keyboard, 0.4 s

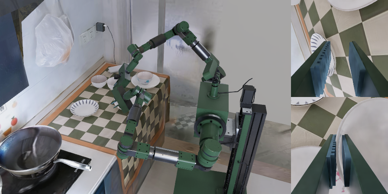R -197 1079 1693, -55 82 12, -7 -19 98, 7. L -187 1097 1522, -49 70 52, 48 71 -51, 22. Base. Head -7 39. Camera 1198, 0 56 83, 100 0 0

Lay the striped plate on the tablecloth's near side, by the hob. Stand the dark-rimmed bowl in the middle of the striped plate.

R> d70 f15 s63 q4 x7 L> a91 f21 s15 q7 x1
